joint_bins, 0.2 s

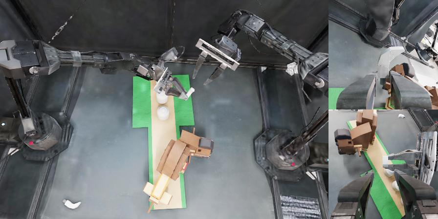R joints -50 9 1 52 97 -127, 166 -113 247, -67 46 -58, 37 89 27, 35. L joints 32 17 14 -92 49 78, 129 -70 192, -37 -88 -30, -79 12 60, 15. Camera -260 -17 867, 44 2 -90, 8 -100 1

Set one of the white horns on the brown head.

128 128 128 128 128 128 145 128 128 128 128 128 128 0
